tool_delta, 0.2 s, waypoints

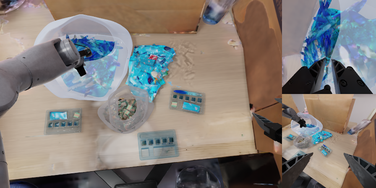R 345 518 193, -39 59 71, 87 -2 49, 82. L -274 774 509, -5 87 49, 44 46 -78, 14. Camera 848, 0 91 41, 100 0 0

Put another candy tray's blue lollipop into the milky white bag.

L503500513500500500495
